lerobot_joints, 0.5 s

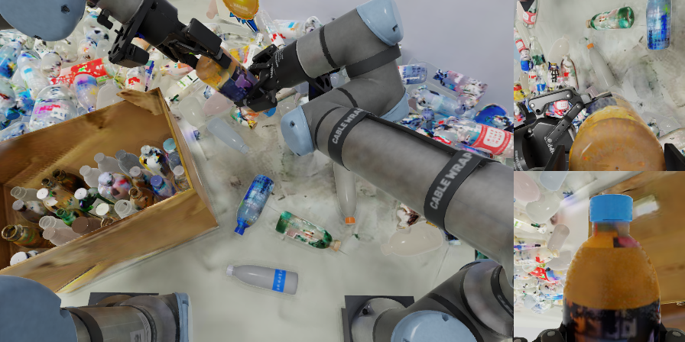R joints -59 -100 -116 -19 129 138, 494 25 432, 6 76 -64, -100 8 0, 64. L joints -82 -92 -98 -91 51 -142, 495 71 502, -5 -64 -76, 43 68 -60, 87. Camera 87 -17 961, 38 1 -93, 1 -100 0
{"right_j1.pos": -59.4, "right_j2.pos": -100.5, "right_j3.pos": -116.1, "right_j4.pos": -18.7, "right_j5.pos": 128.7, "right_j6.pos": 137.7, "right_grip.pos": 73, "left_j1.pos": -81.8, "left_j2.pos": -91.6, "left_j3.pos": -97.9, "left_j4.pos": -91.1, "left_j5.pos": 51.0, "left_j6.pos": -142.1, "left_grip.pos": 99}

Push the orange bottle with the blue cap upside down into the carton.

{"right_j1.pos": -59.4, "right_j2.pos": -100.5, "right_j3.pos": -116.1, "right_j4.pos": -18.8, "right_j5.pos": 128.5, "right_j6.pos": 137.7, "right_grip.pos": 27, "left_j1.pos": -82.0, "left_j2.pos": -91.6, "left_j3.pos": -98.3, "left_j4.pos": -90.3, "left_j5.pos": 51.0, "left_j6.pos": -142.4, "left_grip.pos": 32}
